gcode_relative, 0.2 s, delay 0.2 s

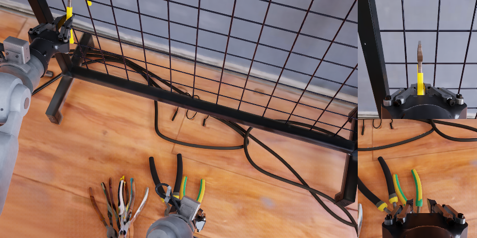R 390 5 58, 45 -15 -88, -33 -94 0, 28. L 716 342 410, 92 -15 -37, -16 -99 -1, 12. Camera 122 15 1254, 40 5 -92, 12 -99 0

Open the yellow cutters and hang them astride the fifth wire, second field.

T1 G91 G1 X0.0 Y0.0 Z0.0 A0.0 B0.0 C0.0 S28.2
T2 G91 G1 X-0.3 Y1.5 Z0.9 A0.0 B-0.1 C0.2 S0.0
